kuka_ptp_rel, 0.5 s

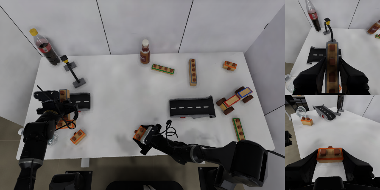R joints 62 94 -26 12 -34 -10, 191 23 47, 47 73 -50, 84 -54 0, 63. L joints 4 56 -44 4 33 -5, 299 329 184, 73 6 -68, 8 -100 -1, 31. Camera 2 13 852, 43 -1 -90, -2 -100 0

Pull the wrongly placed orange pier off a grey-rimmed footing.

R: PTP_REL {A1 -0.22, A2 3.63, A3 1.11, A4 -1.55, A5 -4.67, A6 1.45}
R: GRIP(51.6)
L: PTP_REL {A1 0.12, A2 0.04, A3 0.00, A4 0.00, A5 -0.05, A6 0.00}
L: GRIP(19.9)
